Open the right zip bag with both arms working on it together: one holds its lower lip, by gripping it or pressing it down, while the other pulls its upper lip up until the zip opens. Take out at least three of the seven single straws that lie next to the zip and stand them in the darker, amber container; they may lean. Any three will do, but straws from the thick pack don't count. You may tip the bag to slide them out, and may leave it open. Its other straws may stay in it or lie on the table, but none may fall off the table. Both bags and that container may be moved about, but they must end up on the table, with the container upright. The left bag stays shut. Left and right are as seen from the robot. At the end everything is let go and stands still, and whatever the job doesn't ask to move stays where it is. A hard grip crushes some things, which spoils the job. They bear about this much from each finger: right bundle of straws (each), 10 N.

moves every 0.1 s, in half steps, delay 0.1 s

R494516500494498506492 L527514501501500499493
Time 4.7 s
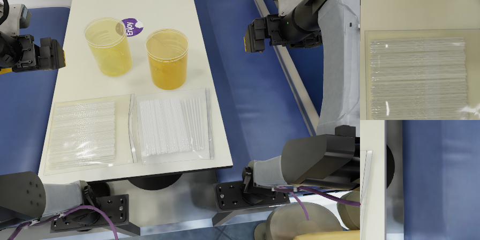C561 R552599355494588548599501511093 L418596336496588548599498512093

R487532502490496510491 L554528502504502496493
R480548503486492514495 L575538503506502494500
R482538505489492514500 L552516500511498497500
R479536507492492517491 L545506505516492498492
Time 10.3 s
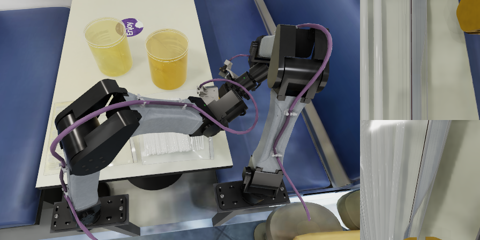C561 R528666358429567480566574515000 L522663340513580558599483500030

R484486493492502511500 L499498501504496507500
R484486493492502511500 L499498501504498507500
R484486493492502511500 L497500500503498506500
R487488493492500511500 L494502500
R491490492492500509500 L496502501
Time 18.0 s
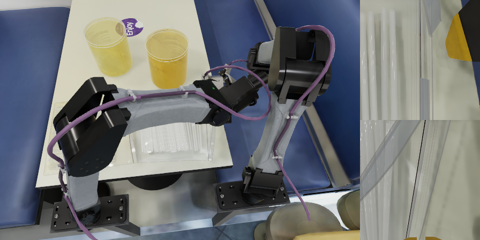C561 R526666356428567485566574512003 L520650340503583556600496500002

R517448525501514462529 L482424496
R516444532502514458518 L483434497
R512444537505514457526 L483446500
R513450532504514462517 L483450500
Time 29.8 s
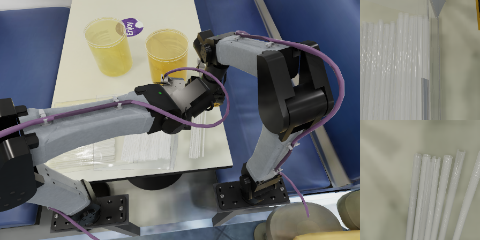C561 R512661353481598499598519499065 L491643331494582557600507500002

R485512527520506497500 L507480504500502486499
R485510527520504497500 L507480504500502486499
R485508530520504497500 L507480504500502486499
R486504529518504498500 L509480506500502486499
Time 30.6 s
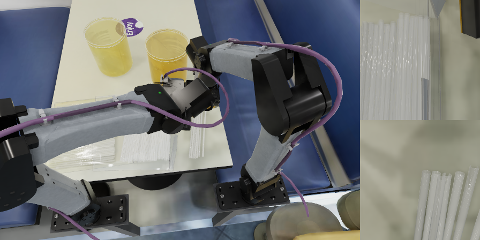C561 R510665354484599505599516499065 L491643331494582556600508499002

R495498523511502500500 L509478506500502486499
R495498520511502500500 L509480506501502487499
R495498520510502501500 L510482504503502489499
R495498520510502501500 L510482504503502489499
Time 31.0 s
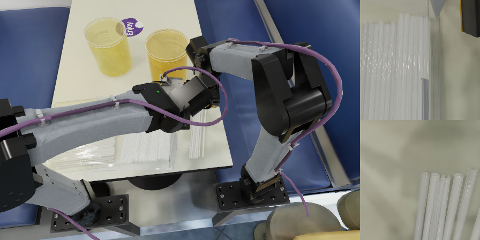C561 R510665354484599505599516499065 L491643331495583556600507499002

R495496520510502501500 L510482504503500489499
R495496520510502501500 L510482504503500489499
R495496520510502501500 L510482504503500489499
R495496520510502501500 L510482504503500489499
R495496520510502501500 L510482504503500489499
R496498518508502500500 L510482504503500489499
R496498513506502500500 L509486506503500491499
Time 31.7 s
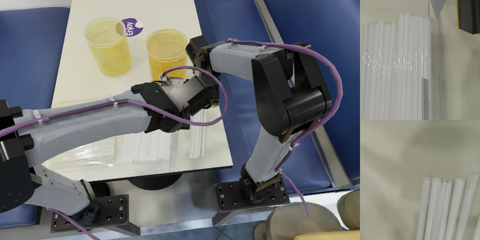C561 R510664355484598508599516499065 L491642331497583556600504499002

R497498509 L506492506501500493499
R497498506 L506496506
R499498504 L506496506
R497498506 L507496504
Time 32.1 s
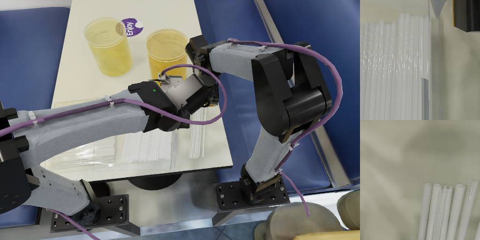C561 R510664356484598509599516499065 L491641331498583556600503499002

R497498506 L506496506
R497498506 L506496506
R497498506 L506496506
R497498506 L506496506
R497498506 L506496506
R499498504 L506496506
R499498504 L506496503
R499498504 L506496503
L504498501
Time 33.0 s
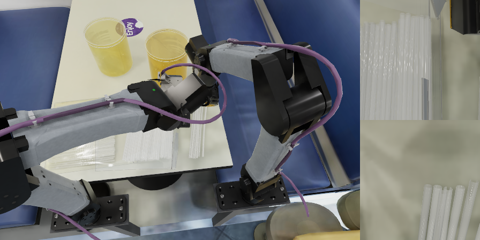C561 R510664356484598509599516499065 L491641331499583556600502499002

hold
R499498504
R503502503500502497478
R509506503499504496478
R510508501497504494488
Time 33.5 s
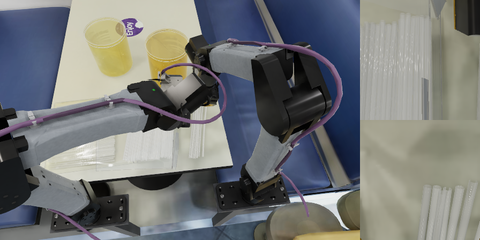C561 R510664356485598509599516498045 L492641332499583556600501499002

R514512500496504493500
R517516500494506492500
R517518497491506492500
R518522495490506490500
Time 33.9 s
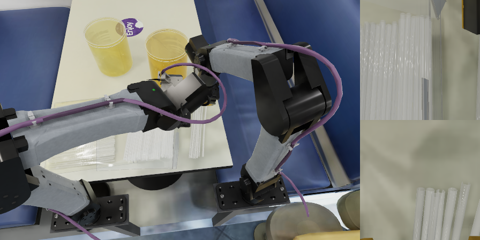C561 R511665357487599510599514497044 L492641332500583556600501499002

R520524494488506489500
R521524493487506488500
R523524494487508488500
R525522494487508488500
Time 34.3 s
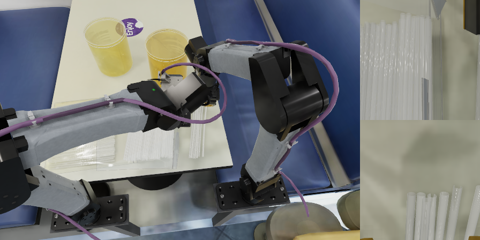C561 R512666357490599510599511495044 L492641332500583556600501499002

R525522491486508489500
R528524488484508488500
R529524487483510486500
R529524484483508486500
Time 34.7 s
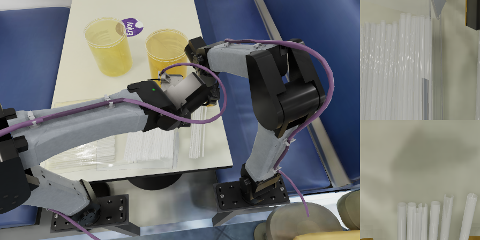C561 R514668358493599509599508492044 L492641332500583556600501499002

R527524481483508489500
R525522480481506490500
R522524477481504490500
R522524477481504490500
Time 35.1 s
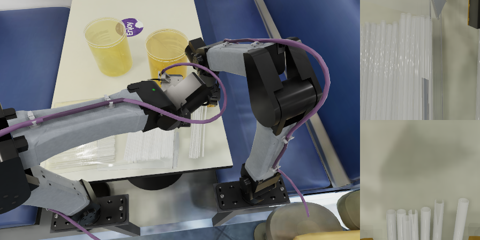C561 R515669358495600507599506490044 L492641332500583556600501499002

R519524477481502490500
R519522477483502492500
R519522477483502492500
R519522477483502492500
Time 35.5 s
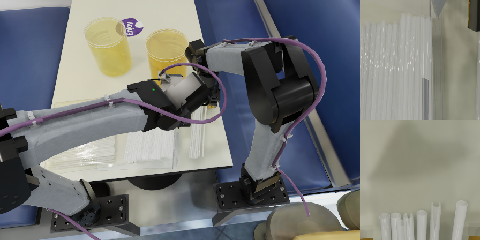C561 R515671358496600506599505490044 L492641332500583556600501499002

R519524477483502492500
R521524476481502490500
R518516478484502493500
R518508481487502493500
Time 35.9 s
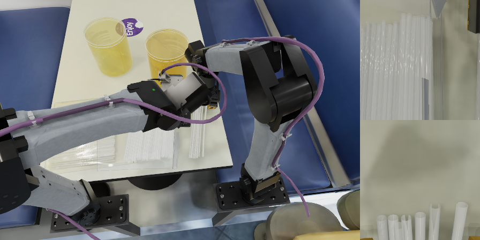C561 R515672357496600505599504490044 L492641332500583556600501499002

R512506484489502495517
R507504487489502495517
R504504490489502495510
R498504490489502495514
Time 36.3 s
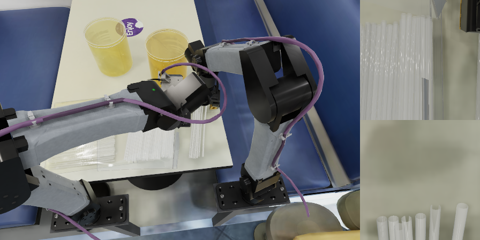C561 R515671358496600506599505490061 L492641332500583556600501499002

R498510487487502493514
R501516482484502493508
R505518477483502492500
R511516477483502492500
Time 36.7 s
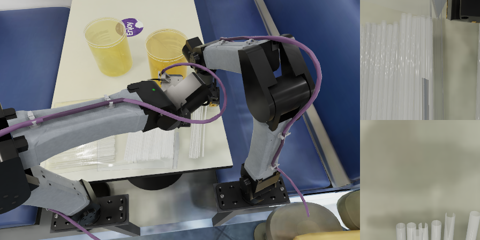C561 R513670360495600507599505489074 L492641332500583556600501499002

R511514477484502493500
R511514477484500493500
R511516477484500493500
R511516477484500493500
R511516477484500493500
R511516477484500493500
R511516477484500493500
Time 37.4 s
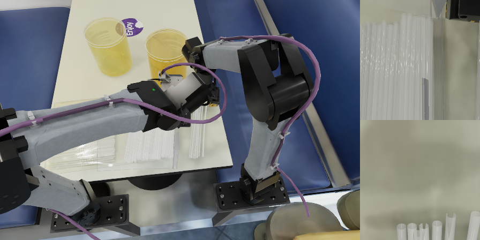C561 R513671360496600506599505489074 L492641332500583556600501499002

R510512479487500493500
R508506483491500494500
R506502491
R503500494
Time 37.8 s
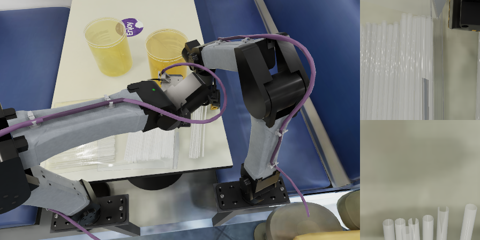C561 R514672357498600501599502488074 L492641332500583556600501499002

hold
hold
hold
R503500497499500499460
R501500499499500499460
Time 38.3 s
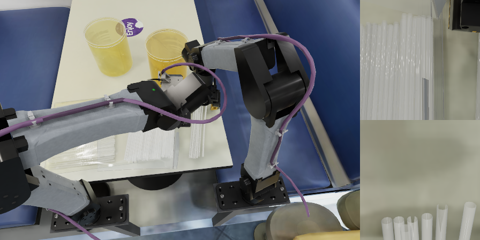C561 R514672357499600500599501488056 L492641332500583556600501499002

R501500499499500499460
R500500500500500500474
R500500500500500500484
hold
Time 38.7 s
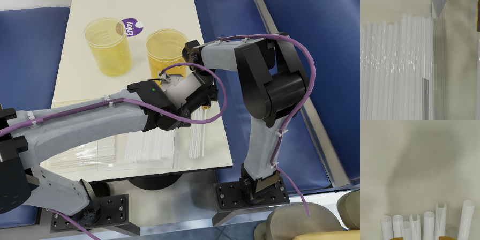C561 R514672357499600500599501488010 L492641332500583556600501499002

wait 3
R501504499
R501508499497500500500
R503510497
R503512497496500499500
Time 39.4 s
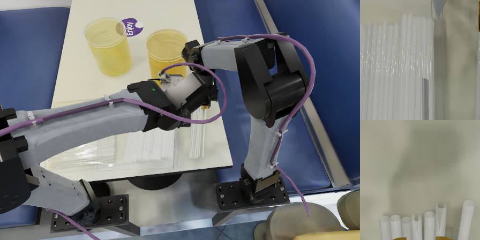C561 R514673357499600499599501488010 L492641332500583556600501499002

R501510496
R501510496496500499500
R503512497
R503514494
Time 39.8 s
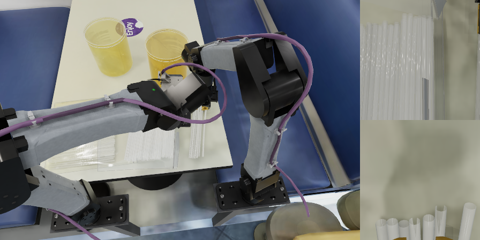C561 R514673357499600498599500488010 L492641332500583556600501499002

R503516494494500497500
R504518493494500497500
R500500500500500500500
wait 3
R499496501
R499490504504500501500
R499490504504500501540
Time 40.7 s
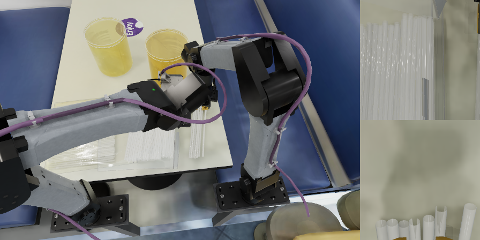C561 R514673357500600498599500488010 L492641332500583556600501499002

R499490504504500501540
R497492503503500503540
R497492503503500503526
R497492503503500503517
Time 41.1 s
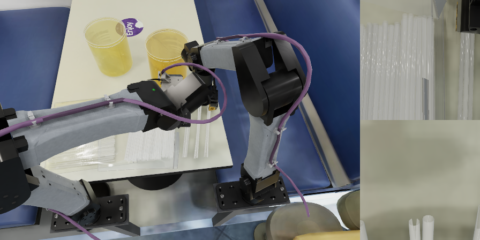C561 R514673357500600498599500488071 L492641332500583556600501499002

R497492503503500503505
R497492503
R497492503
R499492501
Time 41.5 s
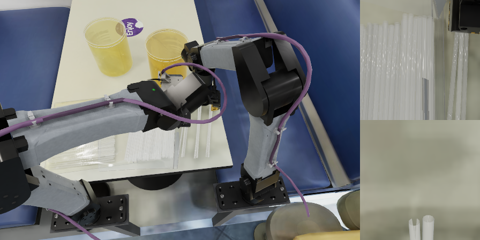C561 R514673357500600498599500488075 L492641332500583556600501499002

R497492503
R499494501
R499496501
hold
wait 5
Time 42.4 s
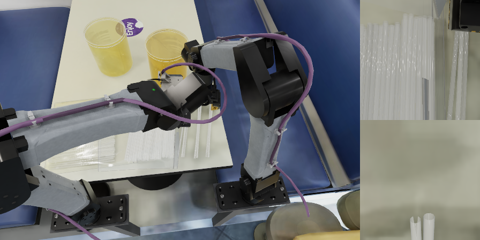C561 R514672357499600499599501488075 L492641332500583556600501499002

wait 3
R504502499
R511502497
R511502497503500500500
R515502495
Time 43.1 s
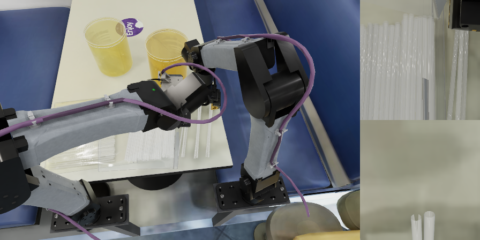C561 R515672357499600500599501488075 L492641332500583556600501499002

R518504498
R517506503504498501500
R517506503
R517506503506496503500
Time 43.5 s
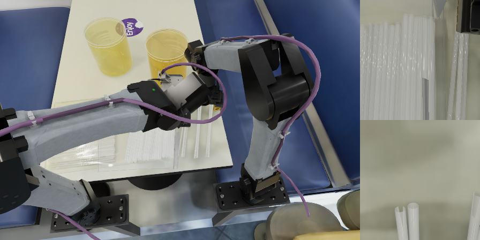C561 R517671356499600500599501487075 L492641332500583556600501499002

R514504505506496503500
R510510504501496501500
R506516503
R503518503
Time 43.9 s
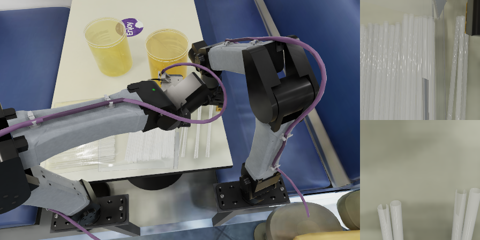C561 R518671355499600501599501488075 L492641332500583556600501499002

R506524500496498499500
R506528500494498497500
R506528497494498497500
R506532497493498496500
R507538496490498496500
R507538496490498496500
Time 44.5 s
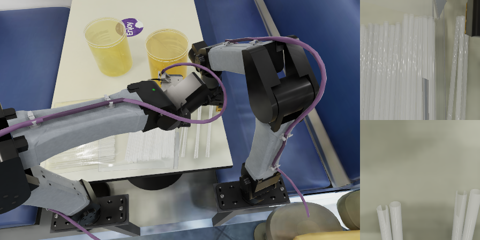C561 R519672355499600500599501488075 L492641332500583556600501499002

R506540494490498496500
R507538496490498496500
R507536496491498497500
R507538493490498496500
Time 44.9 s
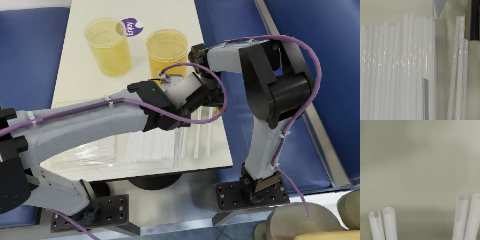C561 R519674354500600497599500488075 L492641332500583556600501499002

R507538493490498496500
R507540493490498496500
R500500500500500500500
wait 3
R500502500500500500460
R500502500500500500460
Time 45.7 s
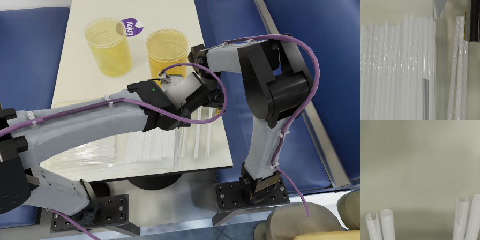C561 R519674354500600497599500488057 L492641332500583556600501499002

R500502500500500500463
R500502500500500500484
R500502500500500500491
hold
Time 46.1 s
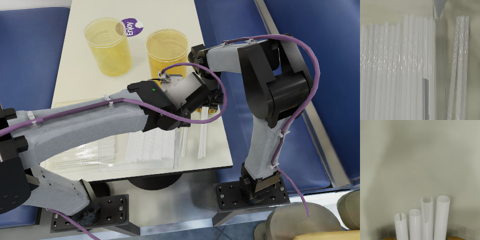C561 R519674354500600497599500488022 L492641332500583556600501499002

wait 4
R500492500
R500482500503500500500
R500464500507500498500
R500448500510500498500
R503434497511500497500
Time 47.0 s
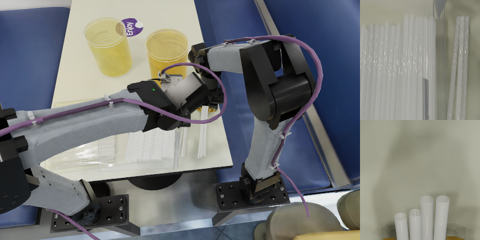C561 R518671355498600501599502488021 L492641332500583556600501499002

R506430494510500496500
R507448493504502493500
R508468497501502493500
R508484497498502493500
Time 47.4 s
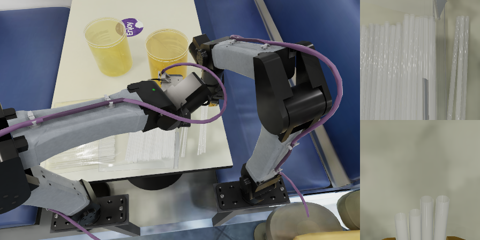C561 R518663355497600506599503488021 L492641332500583556600501499002

R510492496498502493500
R508492497498502493500
R507492498498502493500
R507492498498502493500
R507492498498500493500
R507490498498500493500
R507490498498500493500
R506492500500500494500
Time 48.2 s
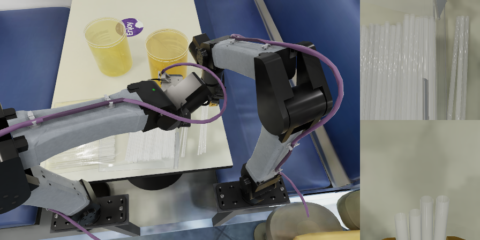C561 R518663355498600505599503488021 L492641332500583556600501499002

R506492500500500494500
R506490500500500494500
R506490500500500494500
R507490501500500494500
R506490500500500494500
R506490500500500494500
R506490500500500494500
R506490500500500494500
R507490501500500494500
R504492501
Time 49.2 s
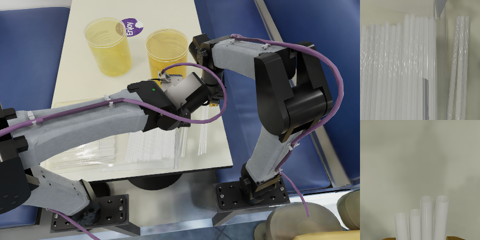C561 R519663354499600505599502488021 L492641332500583556600501499002

R503494503
R501496501
R501496501
R501496501
R502468507517496497500 L490484499501500496499
R502440513531490497500 L482466499501500490499
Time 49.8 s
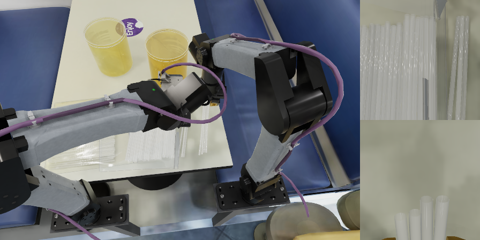C561 R519662355500600506599501488021 L492641332500583556600501499002

R502416518545486496500 L474452498501500484499
R506414520551482496500 L470440496500502480499
R509428520549480495500 L474444492500502477499
R506434525549480492500 L481456490498504479499
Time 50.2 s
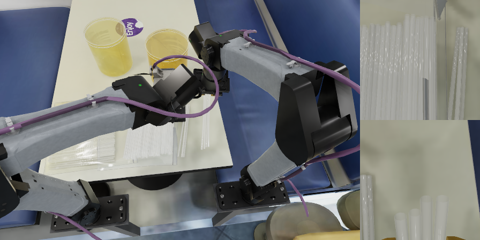C561 R519646355498596529600503495021 L488634333505582558600493501002

R496432538552480495500 L488464489497506477499
R488424547557478496500 L490468490497506477499
R478422554550476501500 L491472489497506480499
R470420560544474503500 L494476489497506480499
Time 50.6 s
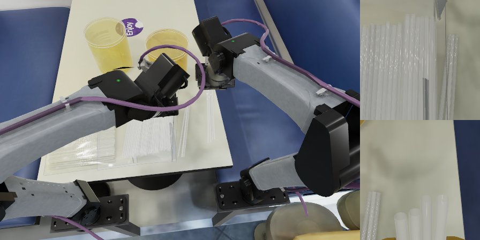C561 R519635358496587550600502505021 L486629333513581558599484501002

R463416564538472506500 L496480490497506483499
R466428559533478506500 L496484490497506486499
R457418562534478511500 L497484489498506487499
R450418560534474514500 L497482489498506484499
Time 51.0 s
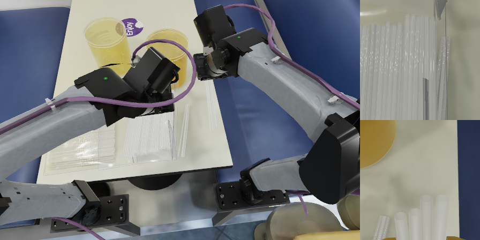C561 R516626363491581558599500515021 L485627333517581557598478501002

R442408566536470515500 L496478490500504483499
R447424560530476515500 L496482490500504486499
R446424562530474515500 L497482492500504486499
R445428563529472514500 L497482492500506483499
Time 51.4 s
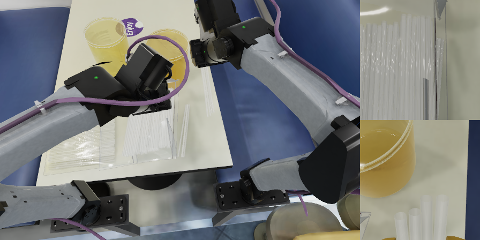C561 R511616367482574565597502524021 L484624333521580557596474501002

R439416569533470515500 L494478492500504480499
R449428562530476515500 L498480490500506483499
R449424562531474516500 L503486489501506487499
R447420563533472515500 L506494491500506492499
